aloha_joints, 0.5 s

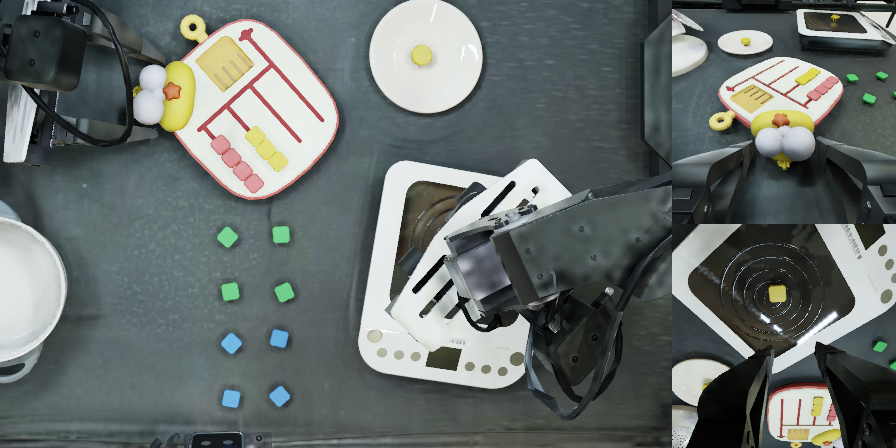R joints 25 -1 31 -1 58 -110, -131 -176 83, 0 2 -100, -72 69 2, 31. L joints 5 19 58 16 -50 -7, -9 58 17, -14 -87 -47, -99 14 5, 53. Camera -114 -1 884, 0 -11 -99, 0 -99 11
[0.091, 0.339, 1.006, 0.276, -0.864, -0.119, 0.86, 0.433, -0.015, 0.538, -0.012, 1.008, -1.918, 0.49]

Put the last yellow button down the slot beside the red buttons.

[0.091, 0.339, 1.006, 0.276, -0.864, -0.119, 0.23, 0.523, -0.026, 0.619, -0.014, 0.961, -1.839, 0.50]
